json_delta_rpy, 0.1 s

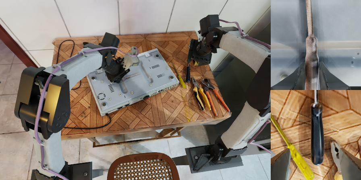R 429 -321 96, 40 -14 -91, -32 -95 1, 53. L 389 63 58, 13 -47 -87, -96 -29 2, 14. Camera 2 66 694, 45 -11 -89, -13 -99 5

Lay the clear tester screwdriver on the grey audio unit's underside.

{"right": {"grip": 0.62}, "left": {"position": {"x": 0.1, "y": 1.4, "z": 16.5}, "rotation": {"roll": -0.3, "pitch": -0.1, "yaw": 0.7}, "grip": 0.00}}
